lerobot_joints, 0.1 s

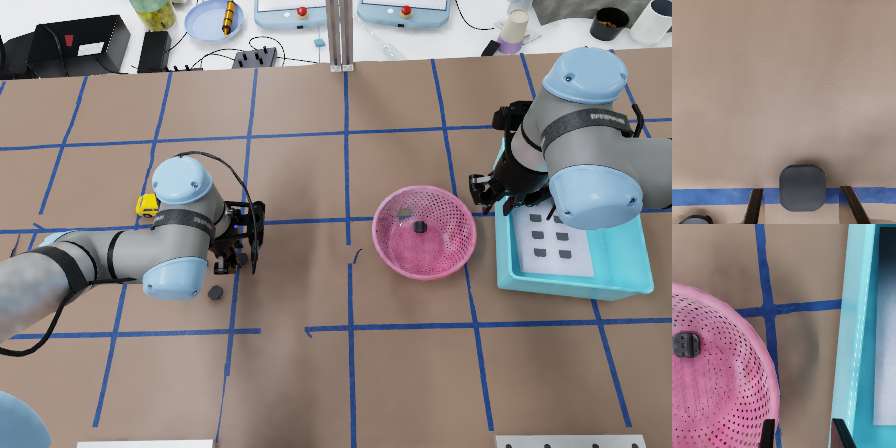R joints 86 -85 113 -118 -90 1, 490 -273 155, -1 0 -100, -10 -99 0, 34. L joints -91 -107 -125 -38 92 88, 464 232 26, 0 0 -100, -100 -1 0, 42. Camera 167 -10 806, 42 4 -91, -2 -100 -5
{"right_j1.pos": 85.8, "right_j2.pos": -85.1, "right_j3.pos": 113.4, "right_j4.pos": -117.7, "right_j5.pos": -89.8, "right_j6.pos": 1.2, "right_grip.pos": 38, "left_j1.pos": -91.4, "left_j2.pos": -106.7, "left_j3.pos": -125.0, "left_j4.pos": -37.7, "left_j5.pos": 91.8, "left_j6.pos": 87.8, "left_grip.pos": 48}

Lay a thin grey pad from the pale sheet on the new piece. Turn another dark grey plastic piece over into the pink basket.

{"right_j1.pos": 84.3, "right_j2.pos": -86.7, "right_j3.pos": 113.1, "right_j4.pos": -115.9, "right_j5.pos": -89.9, "right_j6.pos": -0.4, "right_grip.pos": 39, "left_j1.pos": -91.4, "left_j2.pos": -106.7, "left_j3.pos": -125.0, "left_j4.pos": -37.7, "left_j5.pos": 91.8, "left_j6.pos": 87.8, "left_grip.pos": 48}
